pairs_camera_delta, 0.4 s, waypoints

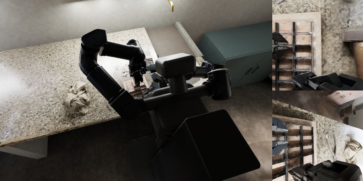R 72 29 1005, -74 53 41, -29 -80 52, 19. L 6 -38 1031, -1 53 85, 28 82 -50, 4. Camera 904, 0 -53 -85

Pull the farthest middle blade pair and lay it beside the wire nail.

R: position x=+9 y=+8 z=+15 rotation rx=-0.5 ry=+2.7 rz=-1.1 grip=-1 | L: position x=+0 y=-8 z=-11 rotation rx=+0.3 ry=+0.0 rz=+0.0 grip=-4
